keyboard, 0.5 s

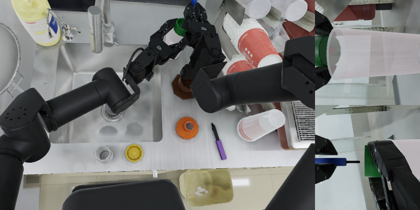R 184 627 514, -1 31 95, -99 -15 3, 16. L 175 711 496, 65 5 76, -76 0 65, 57. Camera 1165, 12 95 29, 99 -12 0

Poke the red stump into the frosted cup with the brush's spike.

R> x16 L> x42
